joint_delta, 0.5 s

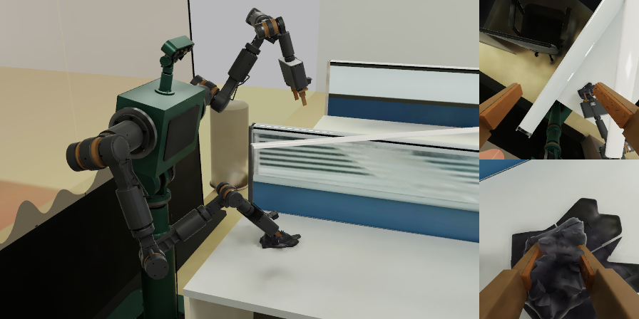R joints -62 91 50 -107 12 76 -3, 465 12 30, 49 50 -72, 73 -68 2, 29. L joints -73 75 26 -90 -131 91 -95, 470 259 448, 23 17 -96, 57 -82 -1, 72. Base. Camera 952 -1669 939, -33 88 -34, 94 35 0

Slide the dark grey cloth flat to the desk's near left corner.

R470619407574367479562499 L500500500500500500500499 B500500500
